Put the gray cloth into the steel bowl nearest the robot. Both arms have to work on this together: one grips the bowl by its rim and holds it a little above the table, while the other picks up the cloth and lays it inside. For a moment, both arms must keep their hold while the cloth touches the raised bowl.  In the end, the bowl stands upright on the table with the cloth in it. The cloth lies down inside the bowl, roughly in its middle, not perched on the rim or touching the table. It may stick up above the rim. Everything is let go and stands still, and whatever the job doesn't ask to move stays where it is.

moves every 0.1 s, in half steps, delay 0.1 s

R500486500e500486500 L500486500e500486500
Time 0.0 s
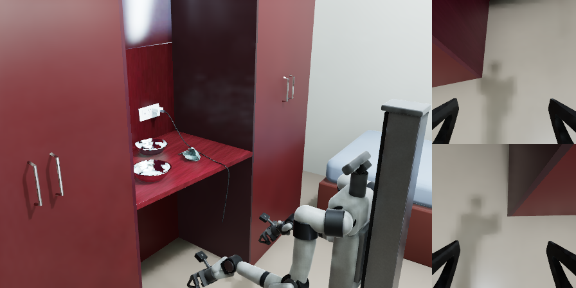C520 R562817752451569554560482578089e646761672 L475811648435565539563518575089e572760581

R497470500e500472500 L501470504e498472501
R497458500e498460501 L501458504e498460501
R497454500e498456501 L499454506e498456501
R496452501e498456501 L499454506e498454501
R497452502e498456501 L501454504e498456501
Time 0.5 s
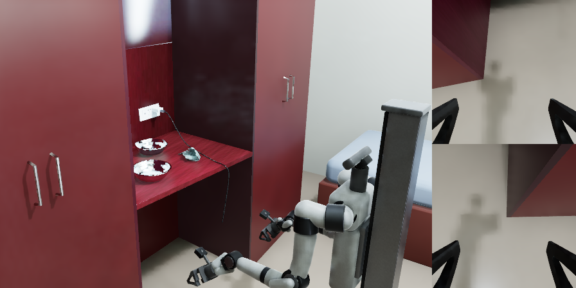C520 R562812752451569554560482578089e646756672 L475805648435565539563518575089e572755581

R496452501e498456501 L500456503e500456500
R497454500e498456501 L500454503e498456501
R497454500e500454500 L501454504e498454501
R498452501e498454501 L501454504e498454501
R498452501e498454501 L501454504e498454501
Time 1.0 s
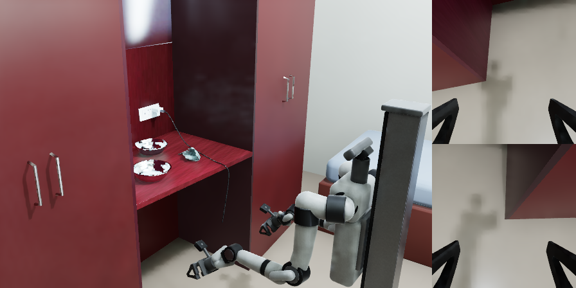C520 R562803752451569554560482578089e646747672 L475797648435565539563518575089e572746581

R496452501e498456501 L501456504e498456501
R496452501e498456501 L501456504e498456501
R496452501e498456501 L501456504e498456501
R498454501e500456500 L500454503e498456501
R498454501e500456500 L500454503e498456501
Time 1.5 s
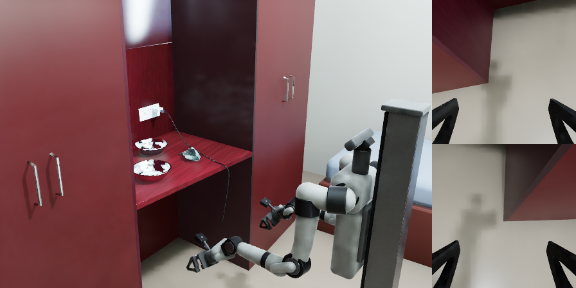C520 R562794752451569554560482578089e646738672 L475788648435565539563518575089e572737581

R498454501e500456500 L501454504e498456501
R497454500e498454501 L501454504e498454501
R497454500e500456500 L501454504e498454501
R498454501e500456500 L501454504e498454501
R498454501e500456500 L500454503e498456501
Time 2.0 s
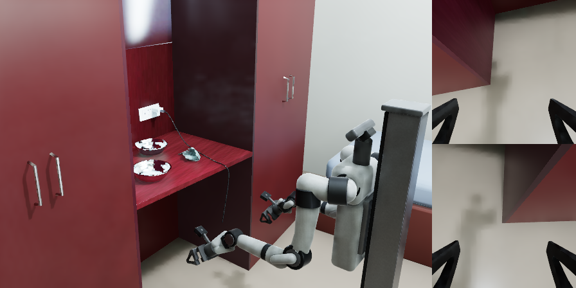C520 R562786752451569554560482578089e646729672 L475779648435565539563518575089e572728581

R497454500e500456500 L500454503e498456501
R497454500e500456500 L499454506e498456501
R498452501e500456500 L501454504e498454501
R498454501e500456500 L501454504e498454501
R498454501e500456500 L500454503e498454501
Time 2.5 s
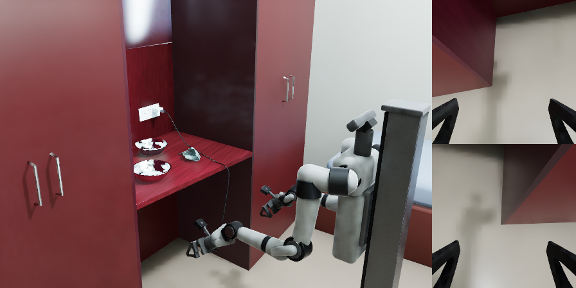C520 R562777752451569554560482578089e646721672 L475770648435565539563518575089e572720581

R497454500e500456500 L500454503e498456501
R497454500e500456500 L501454504e498456501
R498454501e500456500 L501454504e498454501
R498454501e500456500 L499454506e498454501
R497454500e500456500 L500454503e498454501
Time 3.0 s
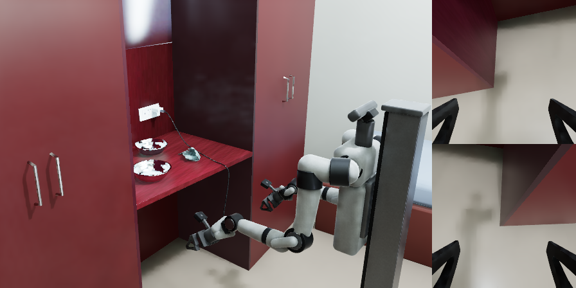C520 R562768752451569554560482578089e646712672 L475762648435565539563518575089e572711581

R497454500e500456500 L500454503e498456501
R498452501e500456500 L501456504e498456501
R498454501e500456500 L501454504e498456501
R498454501e500456500 L501454504e498456501
R497454500e500456500 L501454504e498454501
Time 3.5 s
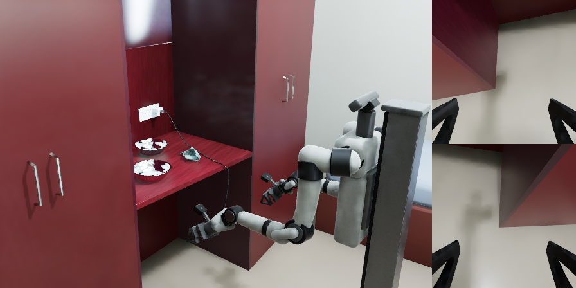C520 R562759752451569554560482578089e646703672 L475753648435565539563518575089e572702581

R497454500e500456500 L501454504e498454501
R498454501e500456500 L501454504e498454501
R498454501e500456500 L500454503e498454501
R497454500e500456500 L500454503e498454501
R497454500e500456500 L500456503e498456501
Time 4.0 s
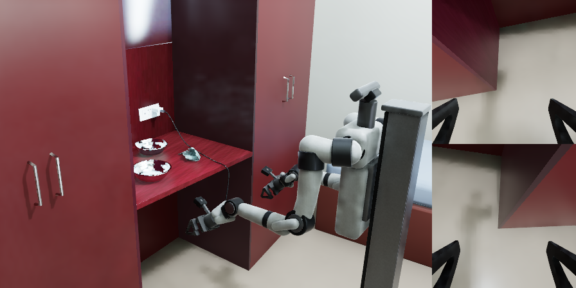C520 R562751752451569554560482578089e646694672 L475744648435565539563518575089e572693581

R498454501e500456500 L500456503e498456501
R498454501e500456500 L500456503e498456501
R497454500e500456500 L501456504e501456502
R497454500e500456500 L502456503e500456500
R498454501e500454500 L501456502e500456500
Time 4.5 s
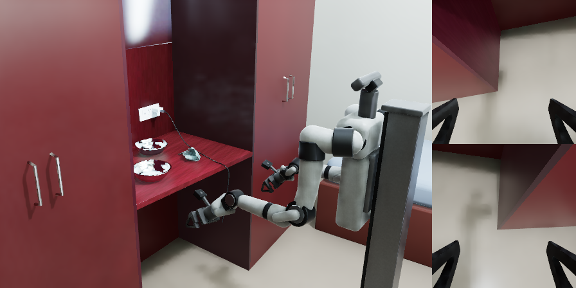C520 R562742752451569554560482578089e646686672 L475735648435565539563518575089e572685581

R498454501e500454500 L500456500e500454500
R498454501e500456500 L501456502e500456500
R497452500e500456500 L501456504e500456500
R497454500e500456500 L500456503e498456501
R498454501e500456500 L501456502e500456500
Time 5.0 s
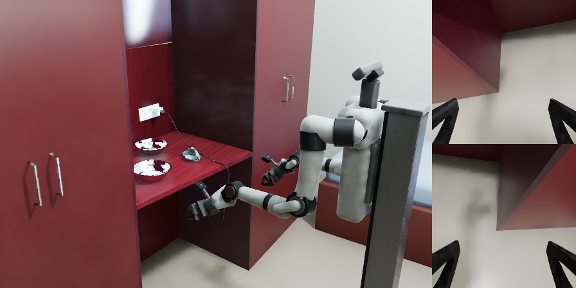C520 R562733752451569554560482578089e646677672 L475727648435565539563518575089e572676581

R498454501e500456500 L501456502e501456502
R498454501e500456500 L501456502e500456500
R497454500e500454500 L500456503e500454500
R497454500e500454500 L500456503e500454500
R498452501e500456500 L501456502e501456502
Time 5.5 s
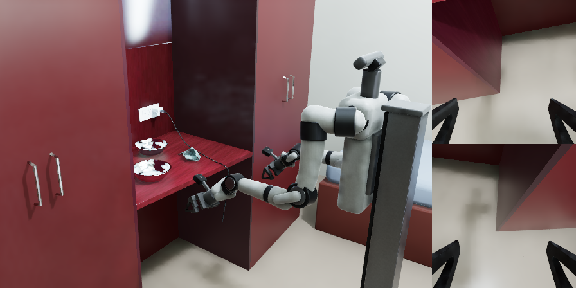C520 R562724752451569554560482578089e646668672 L475718648435565539563518575089e572667581

R497452500e500456500 L502456503e500456500
R498466501e500468500 L502468503e500468500
R498480501e500482500 L500482503e500482500
R498492501e500492500 L498492501e500492500
R500496500e500494500 Le500496500
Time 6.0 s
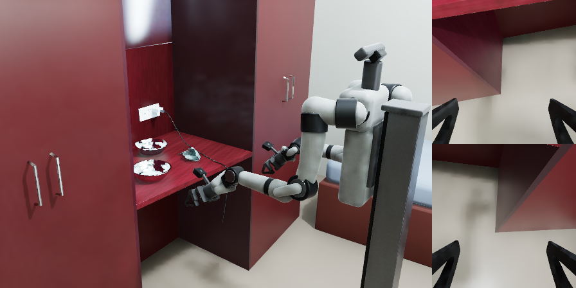C520 R562718752451569554560482578089e646662672 L475712648435565539563518575089e572661581

R500496500e500496500 Le501496502
R498496501e500496500 Le501496502
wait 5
R492488493497502500500 L504488499505494496460
R486478486494504499500 L506476498509490493460
R472460481496506501500 L506458501517484486463
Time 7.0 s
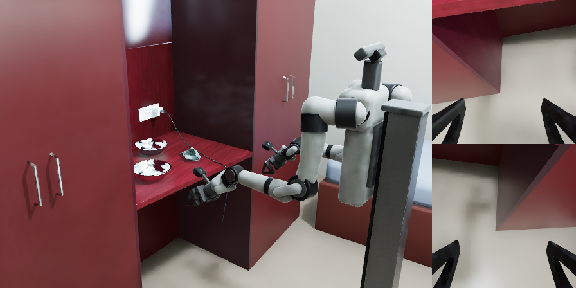C520 R562717752452570553561483577089e646662671 L475710648435566539562516577065e573661581

R463452476496506501500 L510456497519478482483
R458448470493508501500 L512452498522476483500
R457444468490510500500e448500473 L512450503524476481500
R453442466491510502500e438498467 L513454500524476481500e536506561
R451440467490510503500 L513454500524478481500e537502570
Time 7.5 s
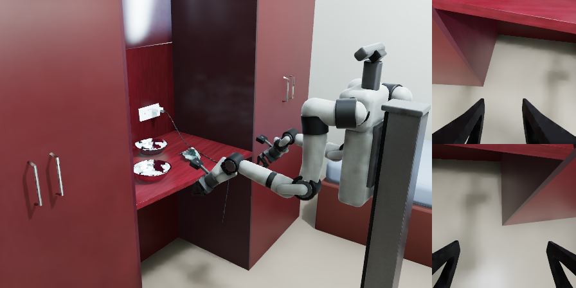C520 R554707745457574551566487574089e638662668 L477699647438569538547494588037e577663588

R456446471490510500500 L517460502525478480500
R455446472492512499500 L516462500524476481500
R451448470490512500500e422476462 L514464499524476481500
R448452467488512502500e415470457 L516464500524476481500
R449462464487512503500 L514468499522478483500e523472581
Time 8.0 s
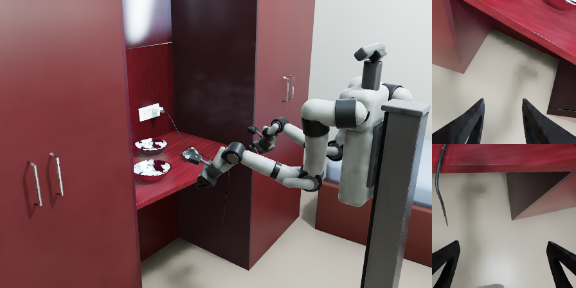C520 R543694737462579548572493569089e622658662 L481690646442571540526470592037e584662604

R455470469489510499500 L514472502519482485500e520468576
R471478482493508498500 L511478504517486489500
R477480487494508499500e453470473 L507478502515486490500
R484486490496508498500e456470471 L505480496511486491500
R478490482493504501500 L504482499509490493500
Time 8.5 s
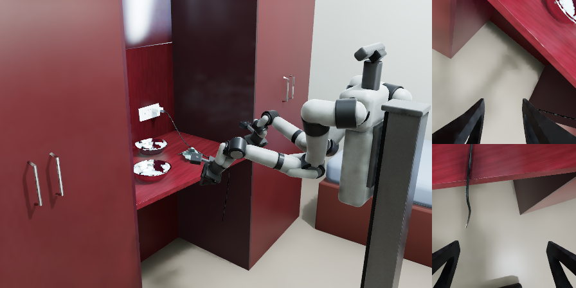C520 R535688732466582546578497563089e608651656 L484686645445572541508456589037e588657618

R479492483493502501500 L503482500509492493500
R493494495 L500488497506492495500e501480527
R495492497 L500486500506494498500
R493494495499504498500e479480483 L502486503508494497500
R492492493496504498500e475476481 L502488499506494495500
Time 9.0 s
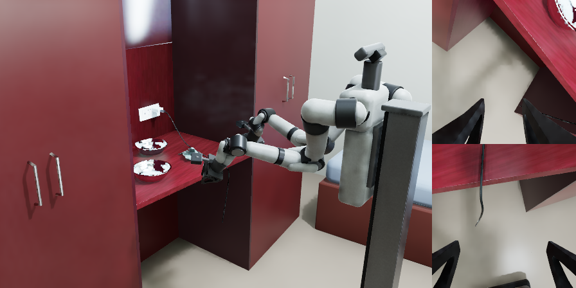C520 R531686729467584544579499562089e603647653 L485684645446573542500451587037e588653624

R486492488494502502500 L503486500506494495500
R491496495 L500488497
L500492500
L499496498
hold
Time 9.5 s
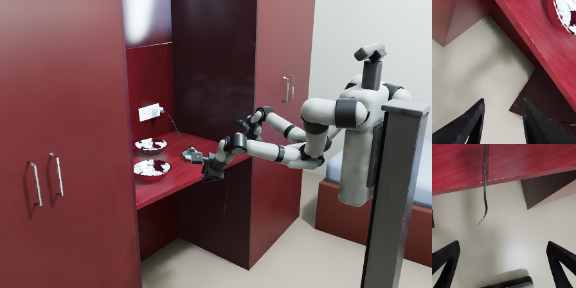C520 R529685728467585542579501561089e600645652 L485683645446573542496448585037e588651626

L499496498
L498496501
L499496498
L500496500
hold
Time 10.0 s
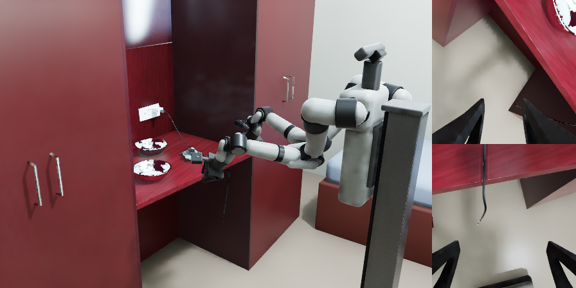C520 R530685728468585542580500561089e599644652 L485682645446573542496448585037e588650626

B505500499
B510501499
B515501499
B518502500
B519502500
B519502500
B519502500
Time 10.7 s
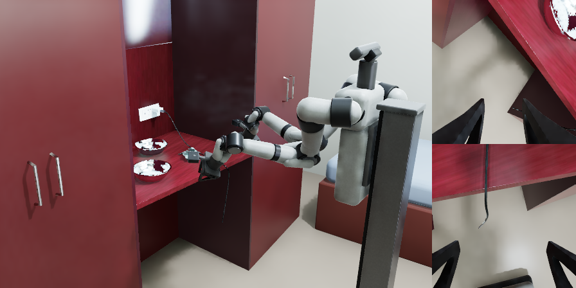C520 R526685731468585542580500561089e596644654 L482682647446573542496448585037e585650629

B518503500
B518503500
B518503499
B519503500
B519502500
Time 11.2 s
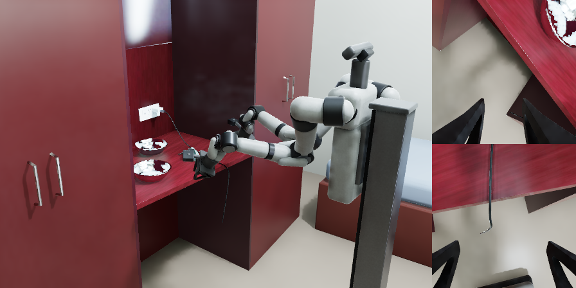C520 R521685734468585542580501561089e591644657 L476682650446573542496448585037e579650632

B519502500
B519502499
B519503499
B519503500
B519503500
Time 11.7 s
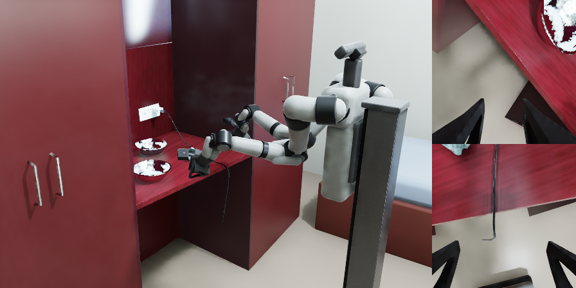C520 R515685737468585542580501561089e586644661 L471682654446573542496448585037e574650636

B519503500
B518503500
B518502500
B518502499
B519502499
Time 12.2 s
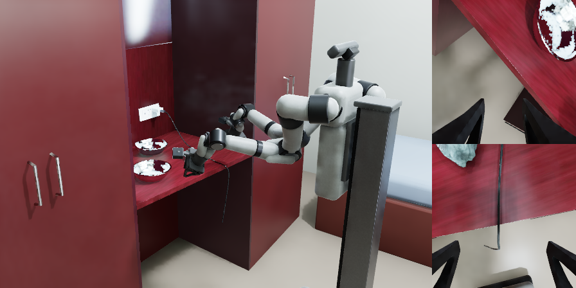C520 R510685741468585542580501561089e580644664 L466682657446573542496448585037e569650639

B519503500
B519503500
B519503499
B519503499
B519502500
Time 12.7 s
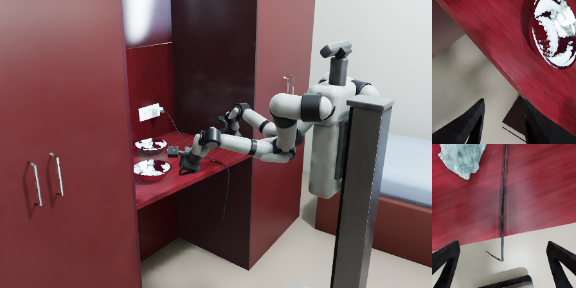C520 R505685744468585542580501561089e575644668 L461682661446573542496448585037e564650643

B519502500
B519502499
B519503499
B519503500
B518503500
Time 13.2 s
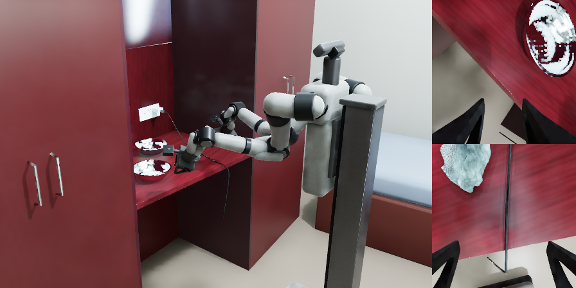C520 R500685748468585542580501560089e570644671 L456682664446573542496448585037e559650646

B518503500
B518502499
B519502499
B519502500
B519503500
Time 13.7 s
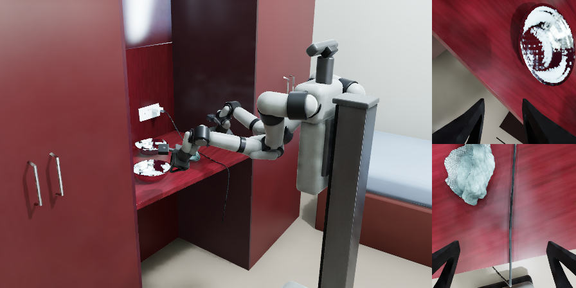C520 R495685751468585542580501560089e565644675 L451682668446573542496448585037e554650649

B519503499
B519503499
B519503500
B519503500
B518502499
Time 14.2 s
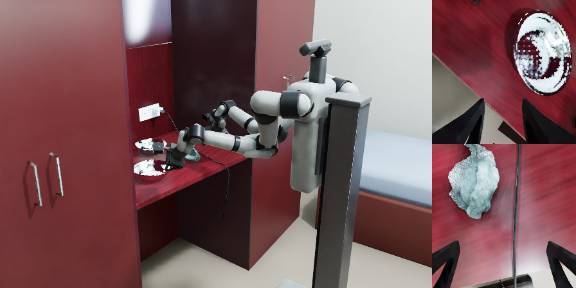C520 R490685755468585542580501560089e560644678 L445682671446573542496448585037e548650653

B518502499
B518502500
B519503500
B519503499
B519503499
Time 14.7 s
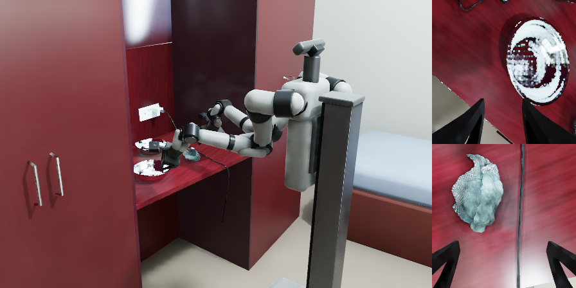C520 R485685758468585542580501560089e555644681 L440682675446573543496448585037e543650656

B519503500
B519502500
B519502499
B519502499
B518503500
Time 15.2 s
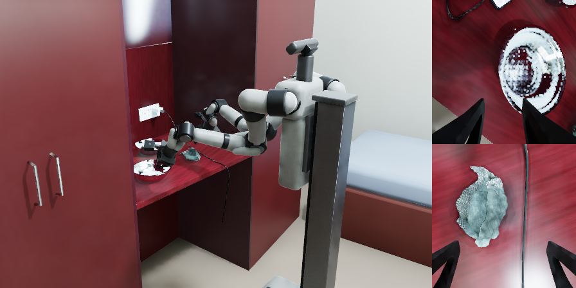C520 R480685762468585542580501560089e550644685 L435682679446573543496448585037e538650660

B518503500
B518503500
B519503500
B519503499
B514502500
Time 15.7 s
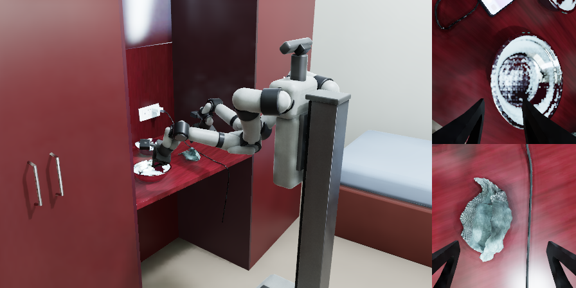C520 R475685765468585542580501560089e545644688 L430682682446573543496448585037e533650663

B509501500
hold
hold
hold
hold
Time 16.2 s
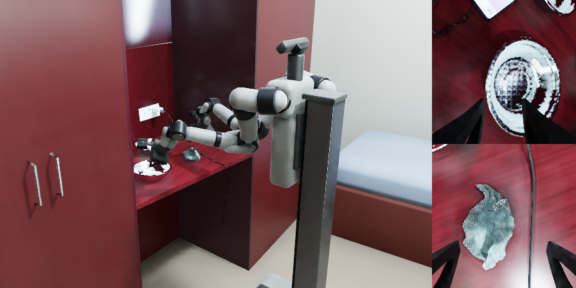C520 R473685767468585542580501560089e542644690 L428682683446573543496448585037e531650665

R496510501501506502472 L493514501508498501500
R493524503501514504472 L488530502517496502500
R491536502499518506484 L483552501525494503500
R491542502497520505500 L484562503527494502500
R493524501498512504500 L492546496516496500500
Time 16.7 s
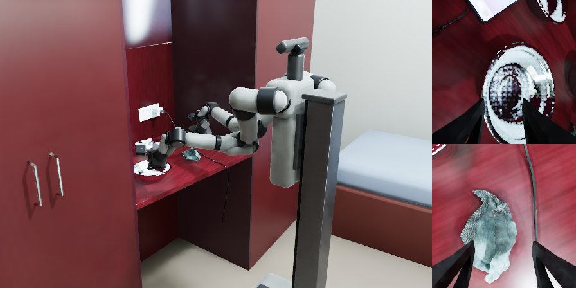C520 R471691768469583546585503552059e540642688 L425688684443565550495436577037e531651664

R488516502 L493532503511496501500
R485514510503502503500 L488528510515496503500e497514477
R492514506 L494524505510498500500e497516474
R499516508 L496520498
R498518510 L498520507
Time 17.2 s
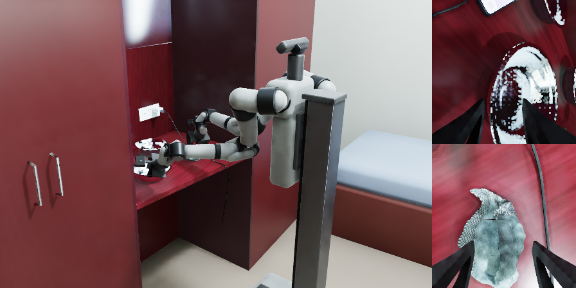C520 R469697768468583546587506549059e538640689 L423696686442559556493428569037e531654660

R499518511 L498520514
R500510510 L498510510
R500506510 L498508510e499508486
R499504511 L498508510e497510484
R500510510 L499512508
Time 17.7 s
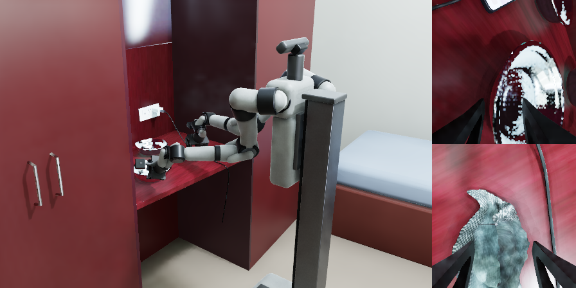C520 R467701770468583546587506550059e538638692 L422699689441559556493428569037e530655659

R503510510 L501518504
R502508509 L500514510
R502504509 L499508508
R503498507 L500504503
R505496506
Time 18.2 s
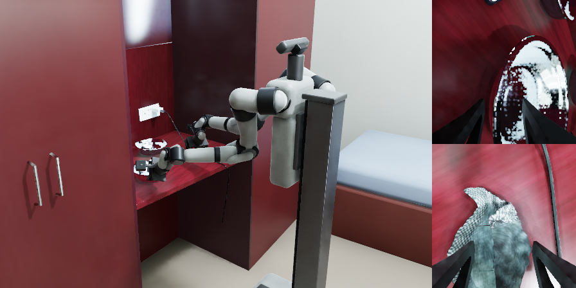C520 R467704771468583545587506550059e538637695 L423702691442559556492428569037e530655658

R504496505
R504496505
R504496505
R503496503
hold
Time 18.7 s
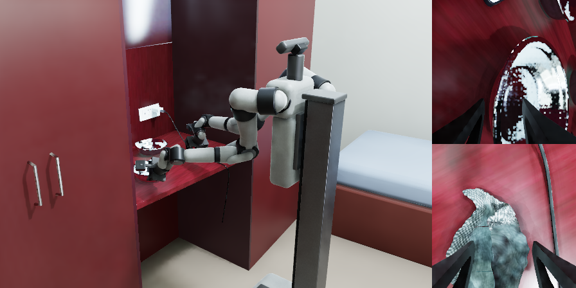C520 R467704771469583546587506549059e538637695 L422702691441559555493428569037e530655658

hold
hold
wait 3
R500498500500500500460 L500498500500500500462
R500500500500500500460 L500498500500500500462
R500500500500500500460 L500498500500500500477
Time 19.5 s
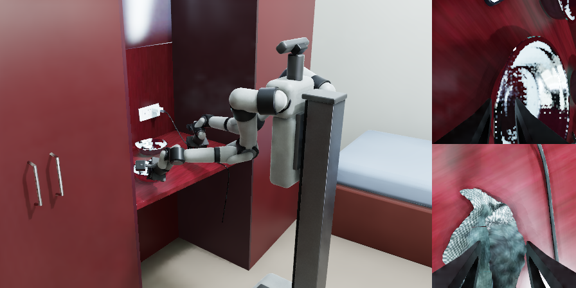C520 R467704771469583546587505549041e538637695 L422702691441559555493428569015e530655658

R500498500500500500466 L500498500500500500492
R500496500500500500466 L498496501501500502492
R500498500500500500466 L498496501501500502492
R499474498 L500486500
R499448498 L500474500
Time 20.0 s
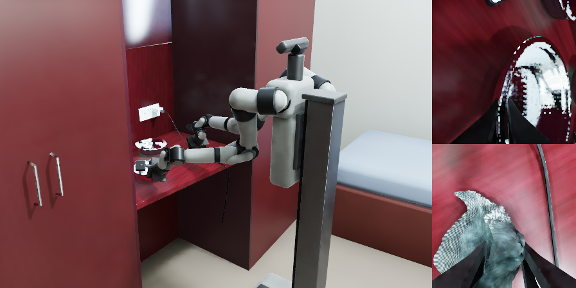C520 R468704772469583546587505549035e538637695 L422702690441559555493429570008e530655658

R489426493500488500490 L500470500
R482424484498478501490 L501474504
R489446486498480501490 L502478506
R500464490499482498490 L501476507
R504472489499482498490 L501476507
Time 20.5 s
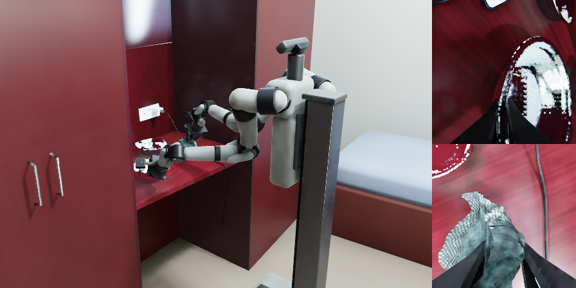C520 R465687770463583543581506559035e538638692 L423699689441560554493429570008e531655659

R499468493500484500490 L501478507
R496470495500486500490 L499480506
R499478496499490498490 L499482506
R496468495500488500490 L499474506
R490456490500482500490 L499466506
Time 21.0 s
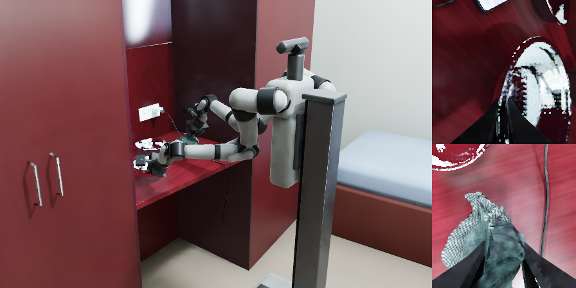C520 R465682768460584537574505567035e541641695 L423696689441560554493429570008e531654659

R493468495501488502490 L499472506
R497484500 L498482507
L502492506
R498502494 L502492506
R498502494 L501494504
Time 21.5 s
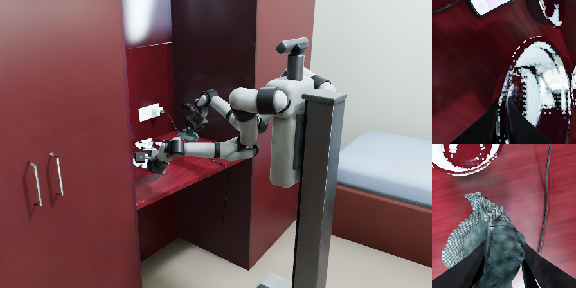C520 R464676768457583537570504571035e542641697 L423693690441560554493429570008e531654660

R498500494 L501492504
R499500496 L500492503
L500494503
L498496501
hold
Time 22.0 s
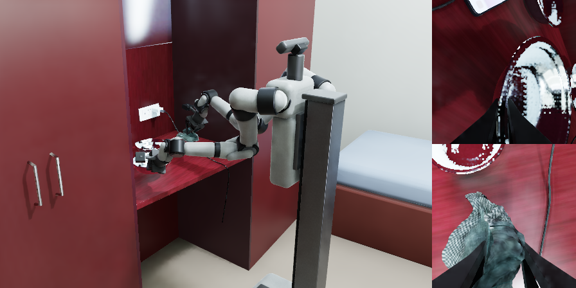C520 R464677768457583536569505572035e542641697 L423692690442560555493429570008e531653661

hold
hold
hold
hold
R484496480500490500490 L512498508499508498492
R470494460500480500490 L522500518499516498492
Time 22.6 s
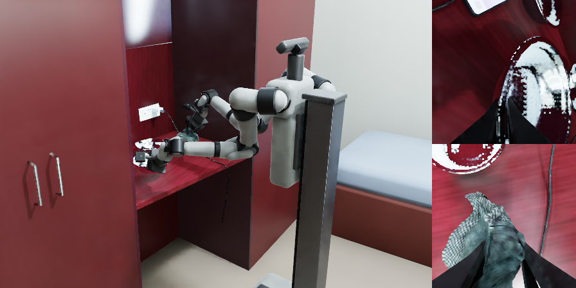C520 R464677767457583535568505573035e542641698 L423692691442560556493429570008e530654660

R461494444500476500490 L523498520500518500492
R462496446499474498490 L521498514500516500492
R464498449499476498490 L520502509500514500492
R464494452502476499490 L519500511500514500492
R459490449502474499490 L519500511498514501492
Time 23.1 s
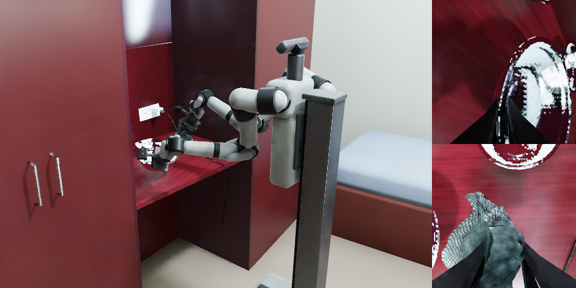C520 R454676753450583524551506586035e543642699 L428691696451560563502428570008e530655658

R460492447500474500490 L518500513500512503492
R460490450500476500490 L512500508501508502492
R459492449500476500490 L507504499
R459490449501476502490 L503502497
R456486451503474503490e491470520
